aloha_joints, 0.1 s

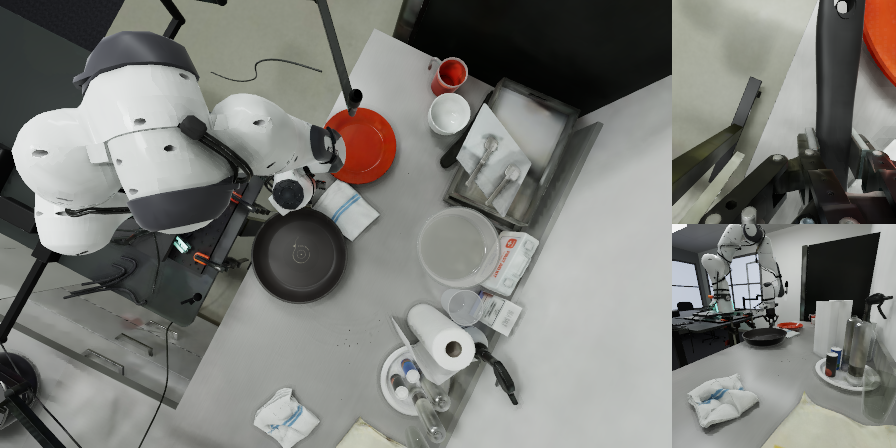R joints 27 40 14 -138 98 175 8, 290 239 65, -9 24 -97, 93 37 1, 26. Camera 454 127 1080, -2 3 -100, 89 46 0
[0.474, 0.691, 0.243, -2.416, 1.704, 3.061, 0.142, 0.30]

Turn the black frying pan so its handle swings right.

[0.471, 0.682, 0.246, -2.424, 1.680, 3.061, 0.161, 0.00]
